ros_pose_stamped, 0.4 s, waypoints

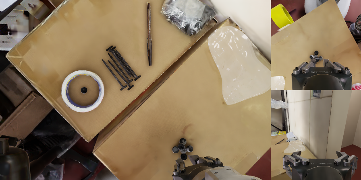R 420 -342 180, 93 26 -28, 27 -96 1, 102. L 425 1 105, 0 1 -100, -25 97 1, 22. Camera 593 151 720, -3 -7 -100, 2 -100 7
right_pose: {position: {x: 0.4200, y: -0.3423, z: 0.1805}, orientation: {x: -0.791, y: -0.111, z: -0.596, w: 0.079}}
right_gripper: {position: 0.1018}
left_pose: {position: {x: 0.4248, y: 0.0008, z: 0.1052}, orientation: {x: -0.126, y: 0.992, z: 0.003, w: 0.002}}
left_gripper: {position: 0.0217}

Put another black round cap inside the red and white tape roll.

left_pose: {position: {x: 0.4157, y: -0.0114, z: 0.1038}, orientation: {x: -0.111, y: 0.994, z: 0.000, w: -0.002}}
left_gripper: {position: 0.0221}
